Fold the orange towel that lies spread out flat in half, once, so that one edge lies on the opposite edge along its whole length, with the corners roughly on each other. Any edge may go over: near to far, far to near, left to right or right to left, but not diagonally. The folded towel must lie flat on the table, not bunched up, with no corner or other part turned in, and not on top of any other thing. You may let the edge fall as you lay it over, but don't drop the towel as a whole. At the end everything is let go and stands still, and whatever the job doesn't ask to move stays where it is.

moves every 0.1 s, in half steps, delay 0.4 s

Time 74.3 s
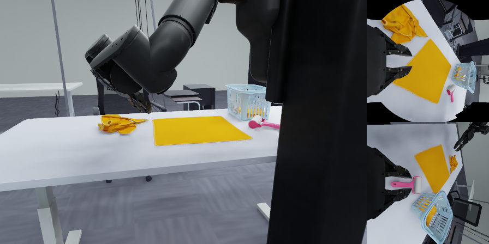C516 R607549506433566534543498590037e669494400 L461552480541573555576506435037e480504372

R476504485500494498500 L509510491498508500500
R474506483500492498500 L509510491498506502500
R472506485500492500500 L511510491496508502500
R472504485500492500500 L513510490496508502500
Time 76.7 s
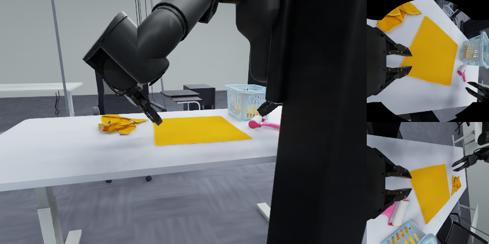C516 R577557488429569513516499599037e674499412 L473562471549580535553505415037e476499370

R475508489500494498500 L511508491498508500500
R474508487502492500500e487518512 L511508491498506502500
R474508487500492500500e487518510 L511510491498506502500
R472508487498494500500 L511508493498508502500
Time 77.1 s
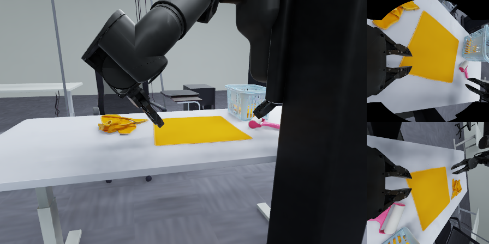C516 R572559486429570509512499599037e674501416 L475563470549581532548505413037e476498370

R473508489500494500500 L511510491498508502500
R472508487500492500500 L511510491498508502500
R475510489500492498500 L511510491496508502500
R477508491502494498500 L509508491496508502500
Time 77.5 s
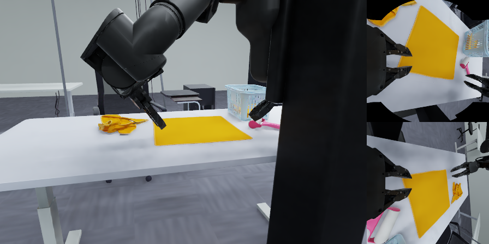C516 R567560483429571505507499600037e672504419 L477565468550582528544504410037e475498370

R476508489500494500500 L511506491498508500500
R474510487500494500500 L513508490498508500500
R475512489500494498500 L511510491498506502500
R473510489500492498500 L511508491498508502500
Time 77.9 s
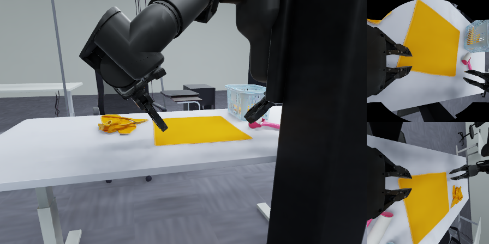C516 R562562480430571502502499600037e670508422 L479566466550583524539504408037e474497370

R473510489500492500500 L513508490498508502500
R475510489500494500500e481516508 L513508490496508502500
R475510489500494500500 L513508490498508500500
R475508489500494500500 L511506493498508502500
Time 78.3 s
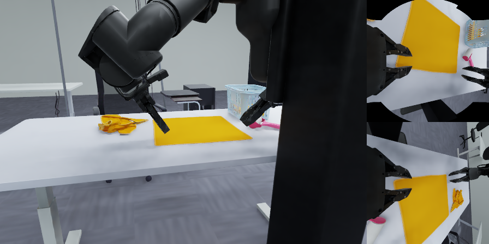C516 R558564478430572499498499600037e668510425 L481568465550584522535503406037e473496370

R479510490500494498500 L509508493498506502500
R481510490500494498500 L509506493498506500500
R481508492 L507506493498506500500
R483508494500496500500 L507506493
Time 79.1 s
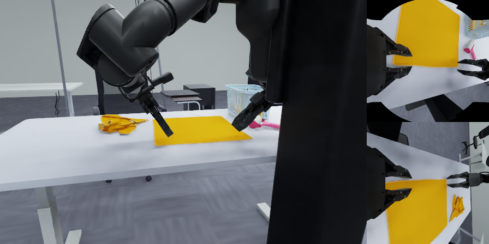C516 R549568473432573493489500599037e662516430 L485570462550585515526501403037e471495371

R489504495 L504504498500504502500
R492504497 L504502498
R492504497500498500500 L506502497500504500500
R492504499 L505502495
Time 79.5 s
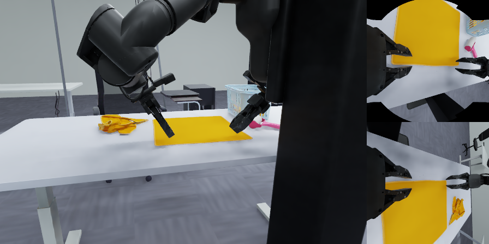C516 R546570472432573491487500599037e660517431 L486571461550586513524501403037e471495371

R490504497500496500500 L504504498498502500500
R490504497 L504504498
R490504499 L504502498498504502500
R492504497 L504502498
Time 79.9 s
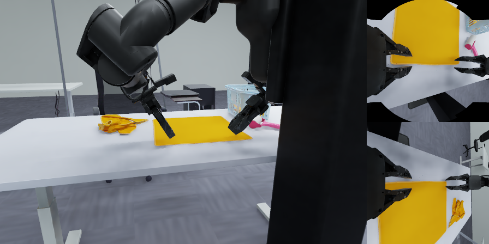C516 R545571471432573490485500599037e659517431 L487571461550586512522501402037e470495371

R492504497500498500500 L504502498
R492504497 L504502498500504500500
R492502499 L504502498
R496500500
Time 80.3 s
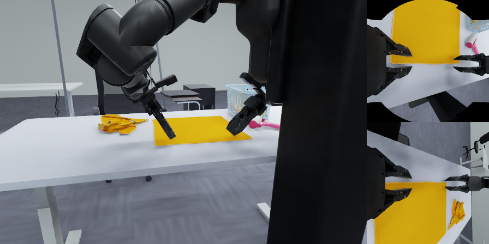C516 R543571470433573489484500599037e658518432 L488572460549586510520500402037e470495372

hold
hold
hold
hold
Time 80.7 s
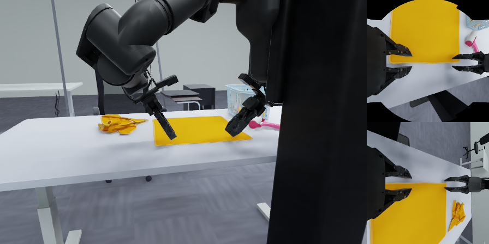C516 R542572469433573488483500599037e657519432 L488572460549586509518500402037e470495372

R500504500 L500504500
R502508498 L500506498
R503508494 L500508496
R503510492 L498508496
R503510492 L500508496
R503510494 L500508496
R503510494 L500510498
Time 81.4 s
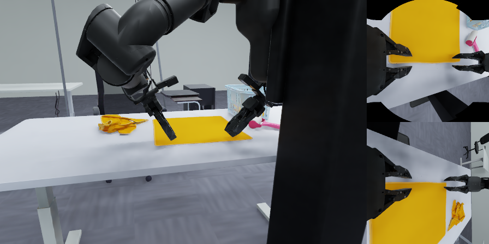C516 R542573470432573489483499599037e657519432 L488573460549586509518500402037e470495372

R505512493 L500510498
R505512493 L500510500
R503512496 L500508500
R503512496 L500508500
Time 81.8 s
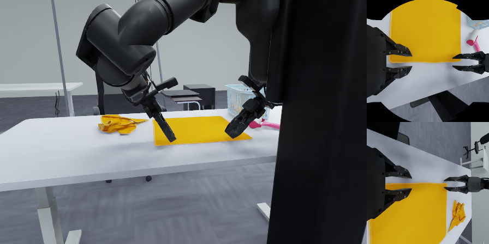C516 R542574469432573489483500599037e657519432 L488575459549586509518500402037e470495372

R502512496 L500508500
R502508496 L500506500
R502508498 L500506500
R502508498 L500508500
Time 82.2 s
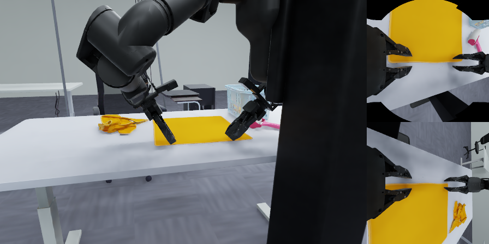C516 R542576468432573489483500599037e658518431 L488577459549586509518500402037e470495372

R502508498 L500506500
R500500500 L500500500
L500500500
hold
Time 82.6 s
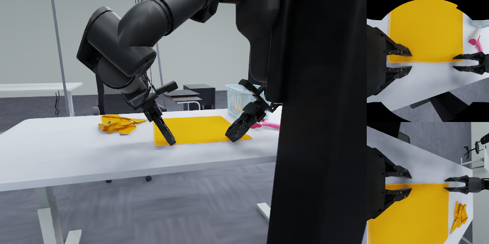C516 R542577468433573489483500599037e658518431 L488578459549586509518500402037e470496373

hold
R502496498500500500464 L498498498500502500464
R502494498500500500464 L496494497500502500464
R502496498500500500473 L495496495500500500473
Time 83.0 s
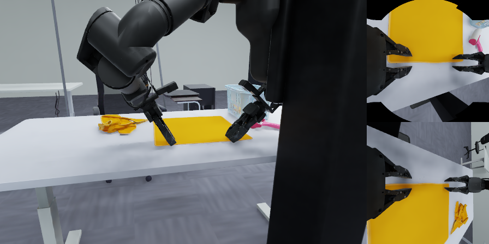C516 R542578468433573488483500599037e658518431 L488578459550586509518500402037e470496373

R503500496500500500492 L498498496500500500492
R504502498500500500492 L500500500500500500492
R504502498500500500492 L500500500500500500492
hold
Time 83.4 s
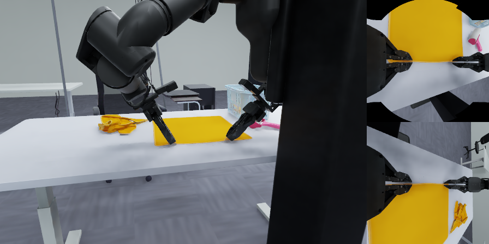C516 R542577468432573489483500599009e658518431 L488578459550586509517500401009e469495373

hold
R501454510494500497492 L497452508492500499492
R498408518485500496492 L494406519484500498492
R484384552486502500492 L482390552486500502492
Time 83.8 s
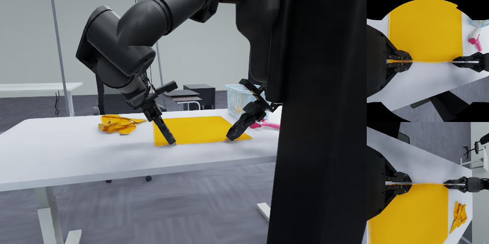C516 R542577468432573488483500599009e658518431 L488578459550586509517500401009e469495373

R482390571486502500492 L480398569486500500492
R481400591488500497492 L478406585486500500492e408458606
R478408599488500497492 L477414595484500502492e400434623
R474414606 L475422594491502505492
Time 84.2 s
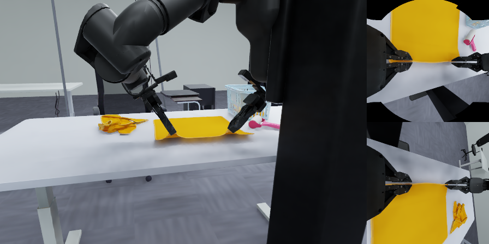C516 R543566469435573482483509598009e655520437 L488566460552585501517491402009e465493377

R477416608504500498492 L475424598
R479422607505500495492 L478428601e465464599
R477426608505498495492 L476432606e480476601
R484456566 L482458565
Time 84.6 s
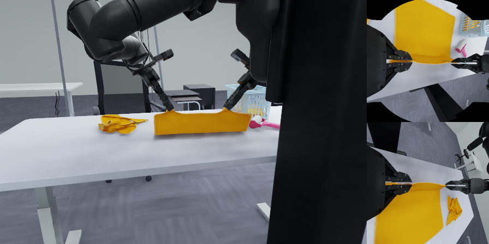C516 R540548484436572473483522596009e643522460 L485548476553584491517479404009e450486396

R493482529 L493484527
hold
hold
hold
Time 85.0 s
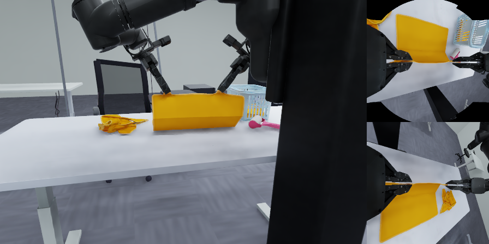C516 R537534503439574473483521596009e635516482 L482535494553585490516479404009e444481414

R497498510502500500492 L495498513
R495496523504500500492 L493496525504500502492
R496494531506500499492 L494494531506500501492e496488519
R496492533506500499492 L494494531506500501492e492480517
R494492533506500499492e503478528 L493492529504500503492
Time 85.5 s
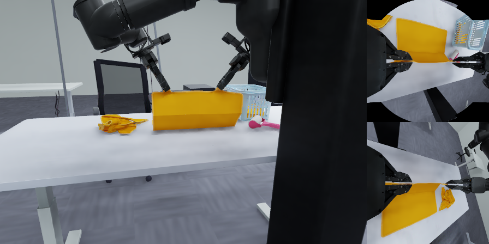C516 R536533505439575474483520596009e634514485 L481533496552585491516479404009e443481416

R494492533508500499492e504476530 L493494529504500503492
R498492536508500497492 L498494531506500501492
R498494532506500497492 L496494531506500501492e498490516
R498496520 L496496519e493480511
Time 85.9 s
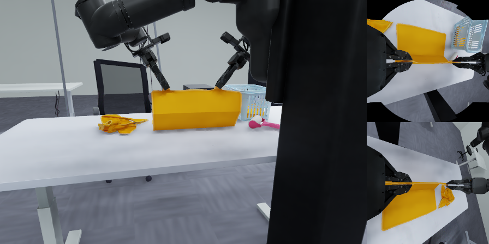C516 R535532510439576476483517597009e633512488 L480532502551586494517483403009e443480420

R496500519506500499492 L494498517502500502492
R495502525506500497492 L493502523504500502492
R496504531506500497492 L494504531506500501492
R494502533508500499492 L492504531506500501492
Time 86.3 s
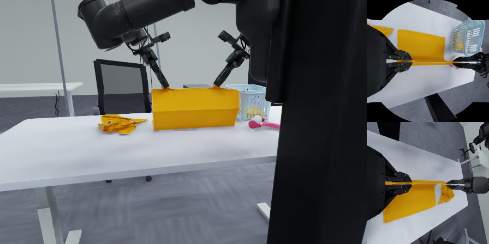C516 R534531516440577479483514598009e633509492 L480531507551586497517486402009e443480424

R496504533508500497492 L494504531506500501492e500492518
R496502533506500497492e500484518 L494502531506500501492e498490518
R494502533506500497492 L491502529504500503492
R498502532508500497492 L493502529504500503492
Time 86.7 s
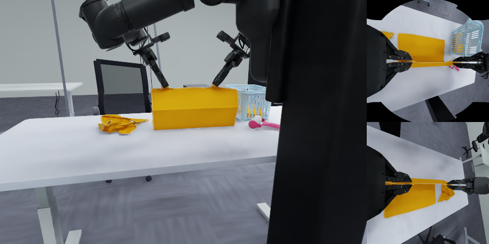C516 R533531521441579481483510598009e632507494 L478532512550587499517489402009e444480427

R498506531508500497492 L495506527504500502492
R496510531508500497492 L493510527506500501492
R496512531506502497492 L493514529506500501492
R498512531506502497492 L493514527504500502492e502496516
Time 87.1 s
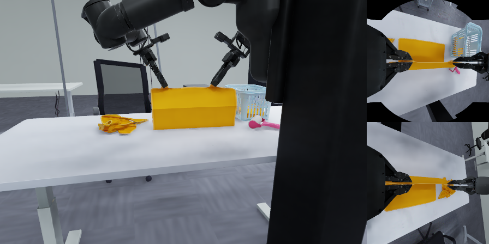C516 R532532527443580484483507598009e631505496 L477532518549587503517493402009e444480430

R496512531508500497492 L493512527504498502492e502494516
R496512531508500497492 L493510527504498503492
R496512531506500497492 L493512529506500503492
R498512531506500497492 L493512527506500501492
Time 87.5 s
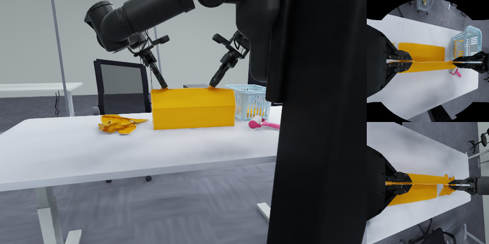C516 R531534532444582488483503598009e630504498 L477534523548587506516497401009e446482433

R498506518 L494508517
R498510516506502497492 L496512515502500502492
R497516523508502497492 L494516519504500503492
R497520525506500497492 L495520523504500502492
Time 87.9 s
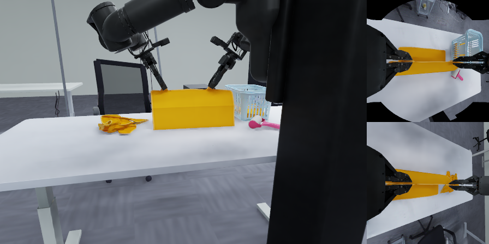C516 R530536538445583491483499598009e629503498 L476536529547588509517501401009e446482437

R499520524506500497492 L495520523504500502492
R499520524506500497492 L495522523506500501492
R497520525508500497492 L495520523506500503492
R497520527508502497492 L494522521
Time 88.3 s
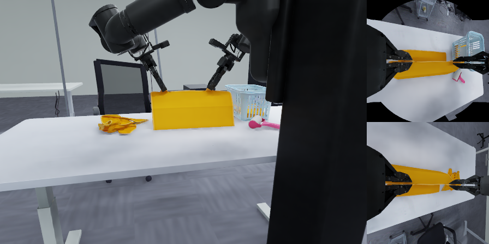C516 R530539542447584495483495598009e628503499 L475539533546588512517504402009e448483439

R497518523506502497492 L496520519504500502492
R498520520506500497492e501494506 L494520519506498501492
R498522520506500497492e503494506 L496524517506498501492
R500524520506500497492 L498526516
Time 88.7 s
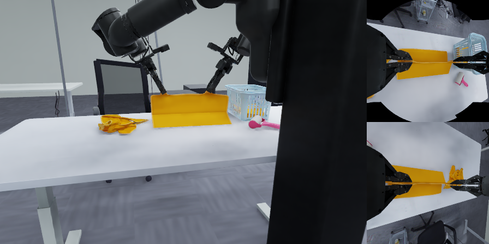C516 R529542546448585498483491598009e627503499 L474543537545588515516508402009e449485441

R500526520508500497492 L498528514504500502492
R498528518506500497492 L496526517506500501492
R500530516506502497492 L496526515504500502492
R500528516506502497492 L496528515504500502492
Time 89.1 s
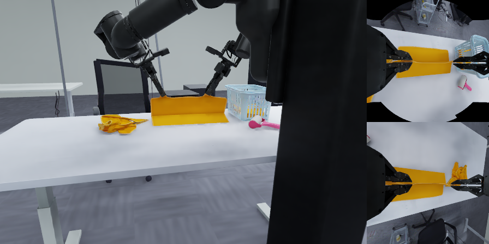C516 R528546550449586502483488598009e626502499 L473547541544588519517512402009e451486443

R499526512506500497492 L496524515
R499528512 L497526510504500502492
R501534510506502499492 L497532508504500503492
R500538504506502497492 L500542500502500502492
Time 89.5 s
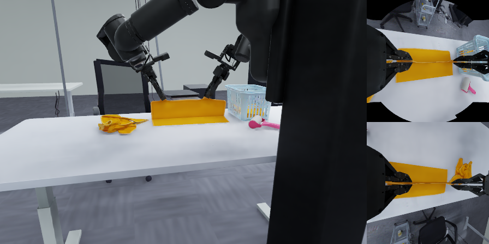C516 R527551554450586506483483597009e625503499 L473552545544587522517516403009e453488445

R501542494e504504498 L502548496500500502492
R501546490500498498492e504502498 L503552490
R502546484 L504554483494500501492
R503550477495498495492 L506556479494502501492
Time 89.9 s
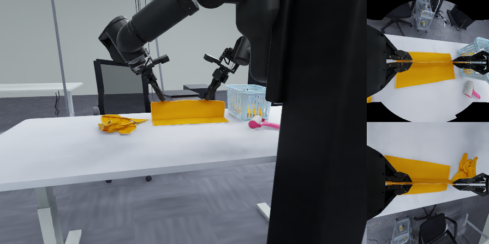C516 R527554559450586512484477596009e624504498 L472554549543586528517523404009e454489446

R505534495502500496492 L503538492
R501518506 L496518502502500502492
R502516504 L498514502
R502516504504502500492 L498516500502500502492
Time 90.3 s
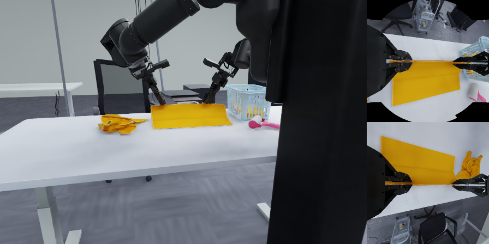C516 R526560559451586513484476596009e625504498 L472560550542586529517524404009e456491447

R502516504 L498516500504500502492
R502516500504500500492 L498516496
R502514502 L498516496502500500492
R502514500504500500492e508496503 L498514498502500502492
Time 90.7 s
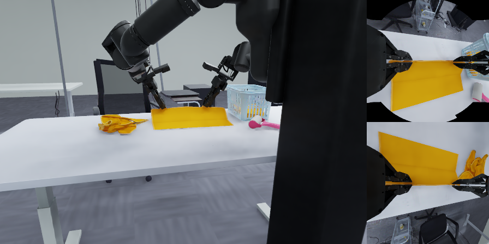C516 R526563559451586515483475595009e624505497 L472564550542586530516525405009e457492447

R504514502e508496503 L500516496502500502492
R506512503506500497492 L502512498
R505510505 L500512498502500500492
R502512502504500500492 L498514498504500502492
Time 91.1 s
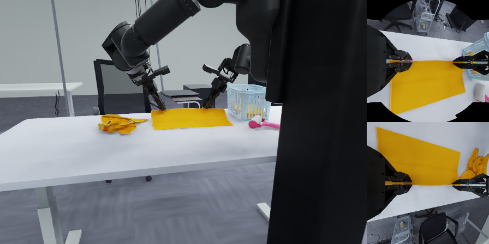C516 R526566559451586517484472595009e624506496 L472566551541585532516528405009e457493447

R502514504 L498516498
R504516502504500500492 L500514496
R504514502 L500514498502500500492
R504512502 L500512498
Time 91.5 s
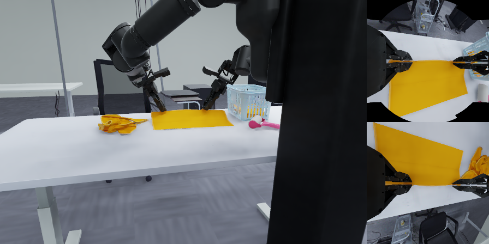C516 R526567560451585519484470594009e625506496 L472568551541585534516530406009e457494447

R504508502 L500510496
R504506502 L500506498
R504504502 L498504496
R504504500 L500504496
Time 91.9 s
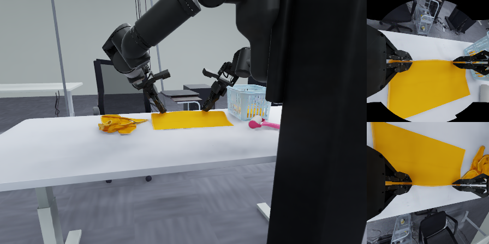C516 R526569560451585521484468593009e625507495 L472570551541584536516533407009e458494446

R504504500 L500504496
R502504502 L498502498
hold
hold
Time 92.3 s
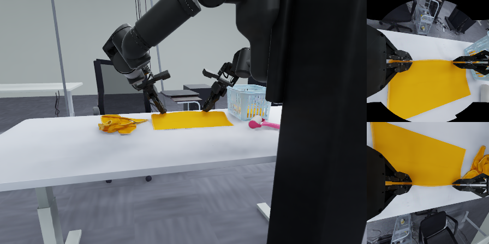C516 R526570560451585521483468593009e625507495 L472570551541584536516533407009e458495446

R502500502502500500528 L498500500500500502528
R502498502502500500528 L498498500500500502528
R500472496500500500524 L502470498500500500523
R493442491500500502510 L510442499502500498509
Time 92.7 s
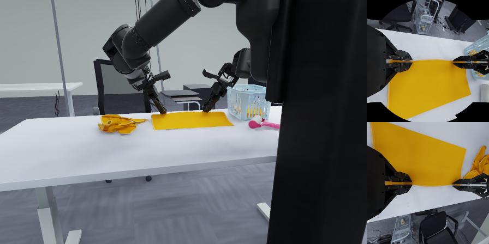C516 R526570560451585521483468593009e625507495 L472571551541584536516532407009e458495446

R494404485 L507406489
R499384474 L509388475
R494420483 L508426485
R493468495 L510474497
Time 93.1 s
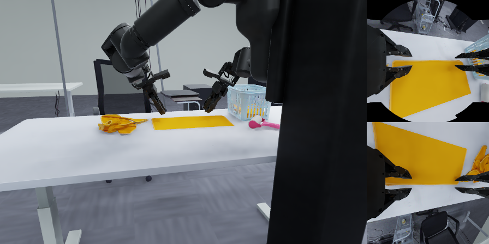C516 R528569560452585521484468593034e626507495 L471570550540585535516531406033e457494445

R500496496 L508500499
R498496496 L506498499
R496498498 L504498502
R496498498 L506498501
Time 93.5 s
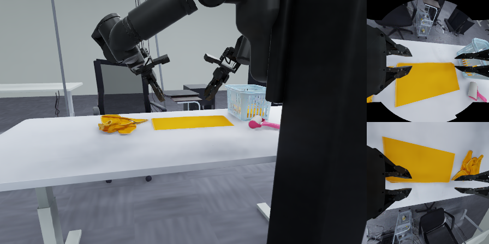C516 R528552557452585522485467593036e628503498 L471552547540584537516533407035e450489438

R498498498 L504498502
R498498498 L504498502
hold
hold
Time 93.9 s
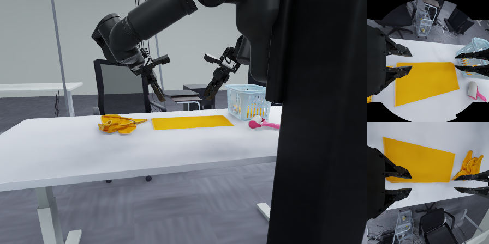C516 R528552556452585522485467593036e629503498 L472552547540584536516533407035e450489438

hold
hold
hold
hold
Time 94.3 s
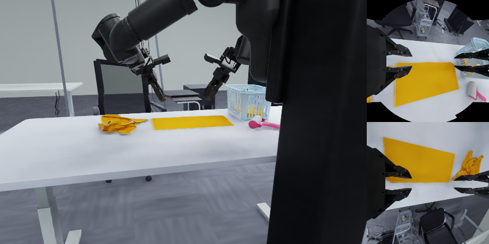C516 R528552556452585522484467593036e629503498 L472552547540584536516533407035e450489438

hold
hold
hold
hold
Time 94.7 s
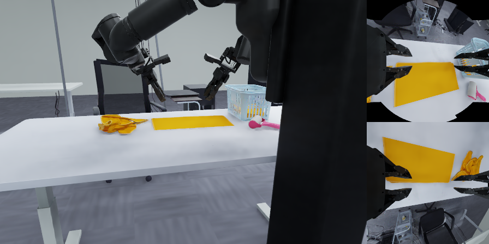C516 R527552556451585522484467593036e629503498 L472552547540584536516533407035e450489438

hold
hold
hold
hold
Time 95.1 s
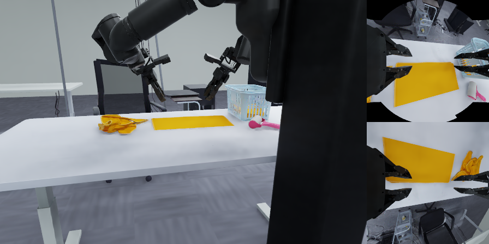C516 R527552556451585522484467593036e629503498 L472552547540584537516533407035e450489438

done
